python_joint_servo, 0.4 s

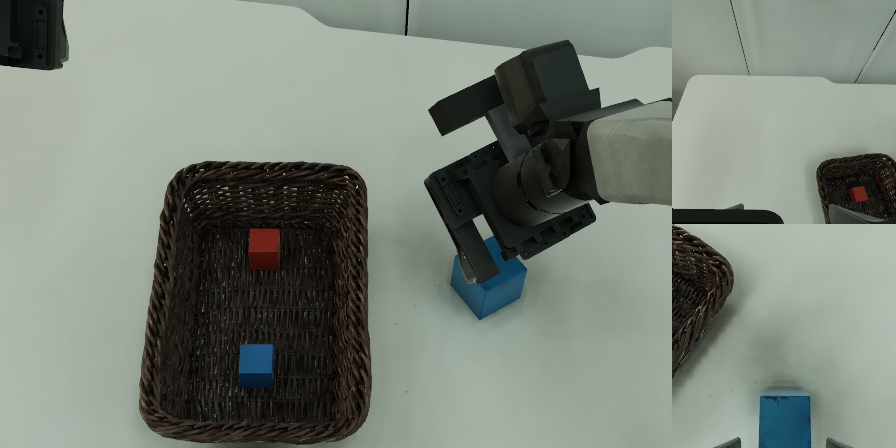R joints 28 109 66 -18 -6 -10, 356 -104 78, 39 31 -87, 64 -77 0, 73. L joints 0 71 72 -41 1 0, 337 298 307, 76 -2 -64, -2 -100 1, 74. Camera -220 -23 860, 60 8 -79, 13 -99 0
right.servo_j([0.486, 1.903, 1.157, -0.315, -0.098, -0.178])
right.gripper.move(0.073)
left.servo_j([-0.004, 1.245, 1.260, -0.717, 0.017, 0.003])
left.gripper.move(0.074)

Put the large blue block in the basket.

right.servo_j([0.487, 1.939, 1.119, -0.234, -0.095, -0.175])
right.gripper.move(0.074)
